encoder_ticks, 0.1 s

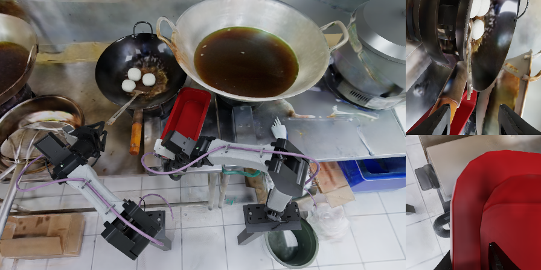R joints 63 95 67 -29 8 -13, 209 105 153, 36 42 -83, 91 -33 23, 20. L joints 46 55 48 -37 58 -53, 266 332 287, 88 -31 -36, 35 -8 93, 35. Camera -178 17 991, 49 -3 -87, -6 -100 0
2770,3131,2815,1717,2133,1902,20,2573,2672,2596,1630,2709,1440,35

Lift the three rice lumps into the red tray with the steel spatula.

2771,3125,2812,1719,2136,1902,0,2567,2674,2593,1636,2703,1436,35
